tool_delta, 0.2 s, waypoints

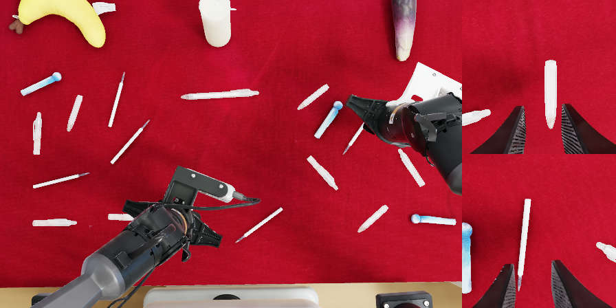R 256 766 90, 3 99 11, 89 2 -46, 25. L -96 787 -76, 0 100 -1, 93 0 -36, 24. Camera 853, -1 100 5, 100 1 0

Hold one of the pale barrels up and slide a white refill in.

R511497519498492510499 L501506514501500500499
